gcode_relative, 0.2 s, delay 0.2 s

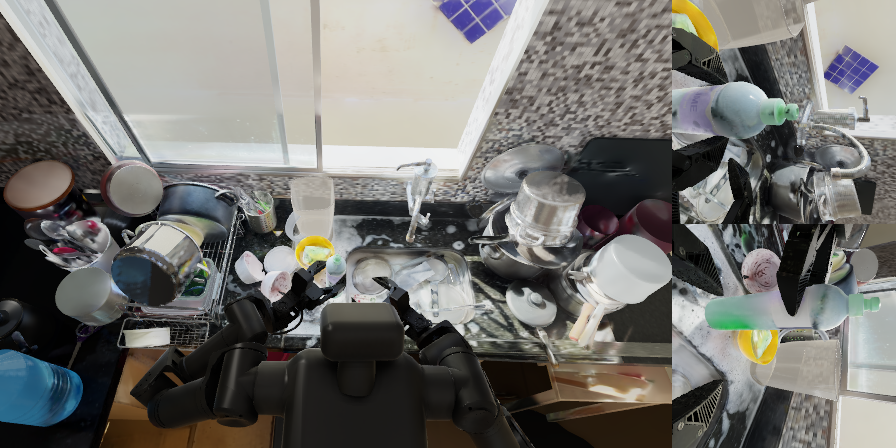R 360 -38 263, 67 66 -34, 70 -71 0, 95. L 384 32 334, 72 -61 -34, -65 -76 0, 59. Camera -119 48 1413, 53 -1 -85, 2 -100 2

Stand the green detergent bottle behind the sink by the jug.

T2 G91 G1 X6.1 Y-8.2 Z-1.4 A0.4 B0.1 C-0.7 S18.6
